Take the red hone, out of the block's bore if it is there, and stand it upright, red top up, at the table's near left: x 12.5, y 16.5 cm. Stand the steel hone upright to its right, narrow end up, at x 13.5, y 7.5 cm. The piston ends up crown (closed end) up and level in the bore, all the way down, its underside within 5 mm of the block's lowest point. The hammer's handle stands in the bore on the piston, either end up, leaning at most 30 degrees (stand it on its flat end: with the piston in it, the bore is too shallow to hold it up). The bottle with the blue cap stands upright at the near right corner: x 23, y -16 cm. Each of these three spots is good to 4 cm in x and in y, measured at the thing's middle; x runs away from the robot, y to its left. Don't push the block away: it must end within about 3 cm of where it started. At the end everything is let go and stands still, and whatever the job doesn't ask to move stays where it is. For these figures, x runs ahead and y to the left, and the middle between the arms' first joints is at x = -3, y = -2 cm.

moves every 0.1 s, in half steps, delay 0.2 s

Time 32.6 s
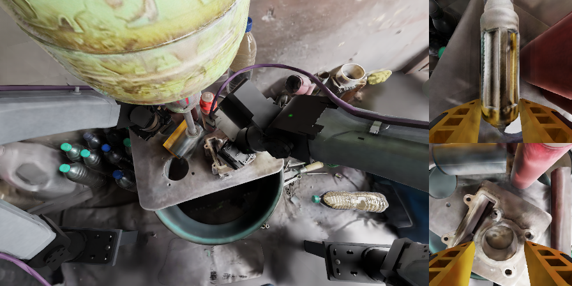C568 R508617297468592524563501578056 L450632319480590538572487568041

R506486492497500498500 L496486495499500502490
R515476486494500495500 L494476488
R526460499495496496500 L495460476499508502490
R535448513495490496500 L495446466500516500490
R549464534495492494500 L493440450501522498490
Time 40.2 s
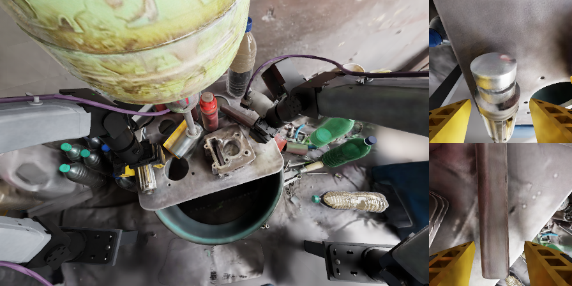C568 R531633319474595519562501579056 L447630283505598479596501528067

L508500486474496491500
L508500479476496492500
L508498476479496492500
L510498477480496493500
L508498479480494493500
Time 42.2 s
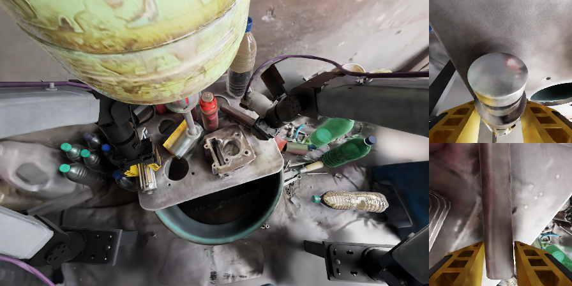C568 R531633319474595519561501579031 L448630281510593466596501529041

R503486490493500500490 L498482503
R503472480487500500490 L495464504502500504490
R502464477476502502490 L500452513518502503490
R504462478465506507490 L507442518532504501490
R508456479460514510490 L516432512544508498490
R517462470454520511490 L525426506552510497490
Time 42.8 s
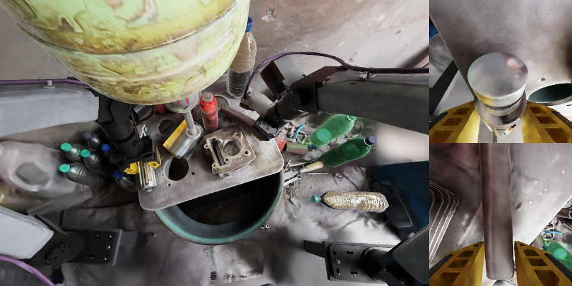C568 R530629317473596511561507579031 L447628283507595471596502528041

R531462458450530510490 L533432502555512496490
R534458451450534513490 L536442502555512496490
R531450448454538515490 L542448507556510495490
R529442447458540516490 L549448514562510491490
R523428450464542518490 L556446519565510486490
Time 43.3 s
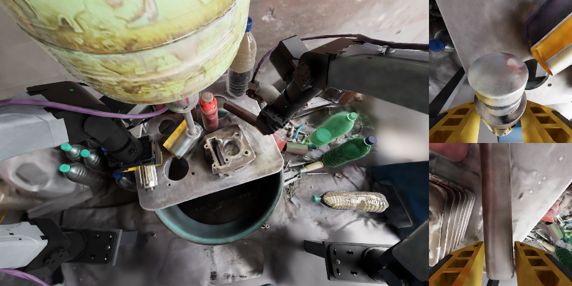C568 R534624313467594493570529565031 L453618281506600498599495515041

R520416450469544522490 L560446523568510483490
R515410449473546523490 L560446523569508481490
R513416445470548523490 L563446527571508478490
R504424451470548523490 L564446528572508477490
R498430456470548523490 L565442531575508473490
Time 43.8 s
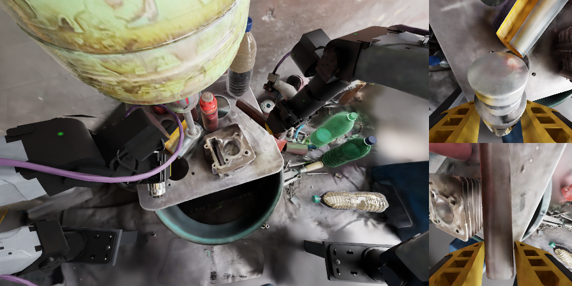C568 R537614306456589486579546540031 L461615276508597524600492498041

R489432462473548523490 L566438532577506470490
R483432465473550523490 L571434533578506466490
R476432472475550524490 L572426534577506463490
R469432482476548525490 L575420536578504458490
R460434487477546528490 L576412539579504457490
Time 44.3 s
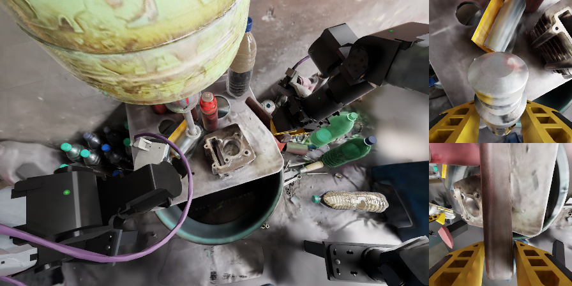C568 R536606300444582486582557508031 L467616273515586549598495480041

R457434491477546528490 L577406540581504455490
R451434489477544528490 L575402541579502454490
R447432491476542529490 L570402540579500454490
R446430492476540529490 L560414537575498459490
R446430495473540530490 L548426533569498464490
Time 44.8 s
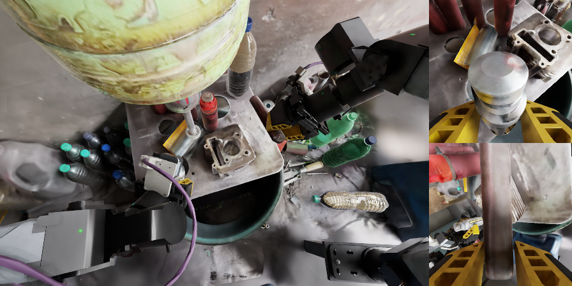C568 R530599297433574490573563475031 L475615273529565571594497465041

R449430495471538529490 L534438528558496469490
R452430494470536530490 L525442524550494470490
R454430495469532529490 L523442520539490464490
R455428497467530531490 L523442520531488461490
R456428495466528529490 L521446518524486461490
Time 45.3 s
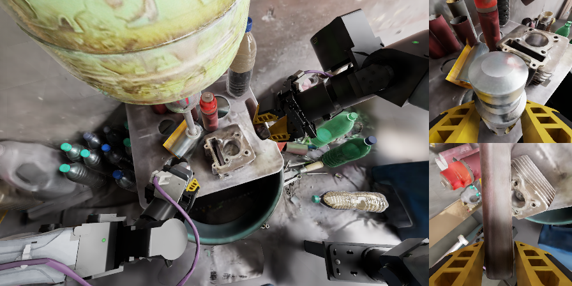C568 R521592296424564492557562447031 L478619275534549580590510457041

R460426493465526531490 L517456518520486463490
R463426493463524530490 L512466514518488466490
R466426492461520529490 L509478512517488470490
R470432487458516523490 L501490508513490480490
R474436485456512522490 L494502505510492487490
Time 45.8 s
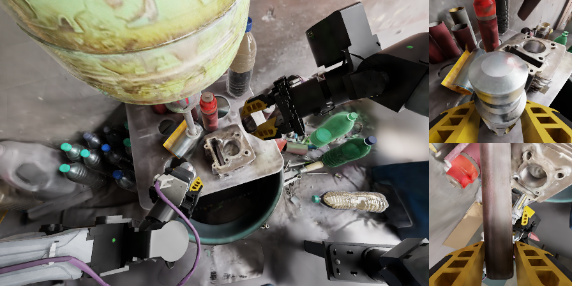C568 R514586295416554491540549423031 L480620276535541584591506459041

R474438488454508521490 L490502503507496490490
R475442494456504519490 L489502502505496494490
R478452496455498517490 L490502500504498495490
R483466492452494511490 L490502500
R490478487450492507490 L488502499
